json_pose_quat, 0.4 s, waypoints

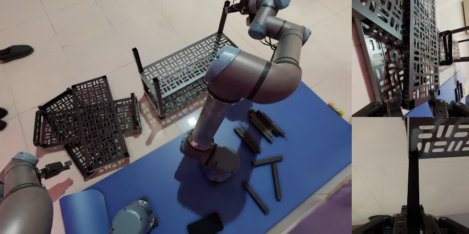R 630 -665 359, 80 10 -60, -2 99 13, 22. L 369 403 123, 3 -81 -59, -9 -59 80, 48. Camera -2 24 1003, 34 -20 -92, -51 -86 0
{"right": {"position": [0.630, -0.665, 0.359], "rotation": [0.444, 0.019, 0.894, 0.064], "gripper": 0.022}, "left": {"position": [0.369, 0.403, 0.123], "rotation": [0.450, 0.891, -0.035, 0.036], "gripper": 0.048}}

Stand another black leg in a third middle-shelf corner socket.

{"right": {"position": [0.624, -0.661, 0.360], "rotation": [0.462, 0.011, 0.886, 0.045], "gripper": 0.000}, "left": {"gripper": 0.049}}
